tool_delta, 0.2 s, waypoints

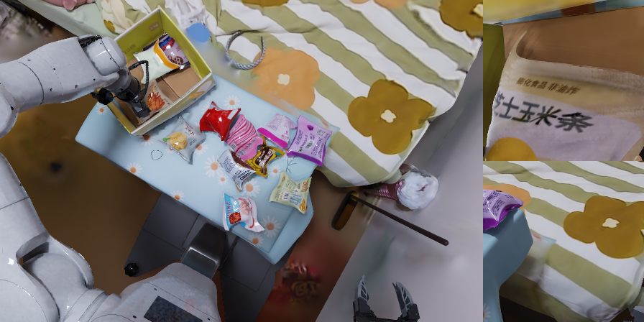R 338 794 -266, 9 58 81, 99 1 -12, 79. L -306 958 227, 5 99 -12, -51 13 85, 78. Camera 1039, 0 100 5, 100 0 0

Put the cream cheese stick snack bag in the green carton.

L500499453500500500501
